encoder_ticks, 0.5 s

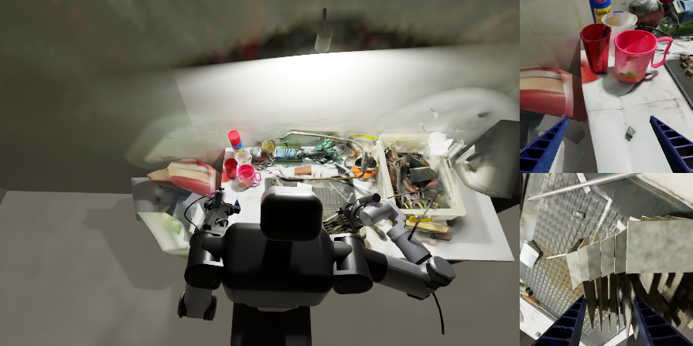R joints 15 -73 -2 -128 -68 64 -4, 259 -328 125, 26 15 -95, -80 -52 -30, 54. L joints 26 12 -5 -134 12 45 95, 345 230 124, 82 -10 -56, -14 -99 -3, 103. Camera -164 38 1369, 47 2 -88, 3 -100 -1
2222,1220,2022,590,1273,2772,2002,54,2339,2183,1994,519,2189,2561,3125,103

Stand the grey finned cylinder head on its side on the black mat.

2520,1391,1810,551,1127,2540,1647,13,2339,2183,1994,519,2189,2561,3125,103
